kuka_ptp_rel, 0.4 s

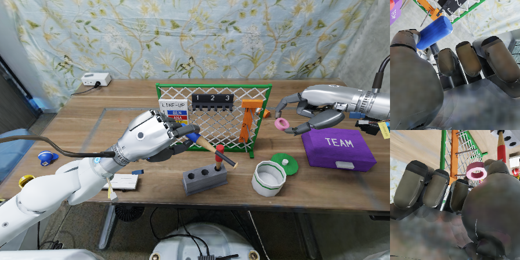R joints -87 -53 29 -119 -6 34 36, 399 -208 256, 6 49 -87, -93 -28 -22, 33, tips -54 -139 236, -54 -185 237, -22 -139 139, -2 -145 134, 13 -153 126. L joints 80 57 9 -124 77 -16 50, 353 35 258, 58 -65 -49, 28 -41 87, 19, tips -50 156 216, -52 188 218, -21 151 135, -3 156 125, 14 163 110. Camera 24 20 630, 69 2 -73, 1 -100 -2

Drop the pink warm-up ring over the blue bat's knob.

R: PTP_REL {A1 12.40, A2 -10.33, A3 -7.59, A4 -4.50, A5 9.04, A6 -7.14, A7 1.48}
R: GRIP(0.0)
L: PTP_REL {A1 1.82, A2 -7.32, A3 5.11, A4 3.26, A5 -21.18, A6 -4.71, A7 -3.37}
L: GRIP(0.0)
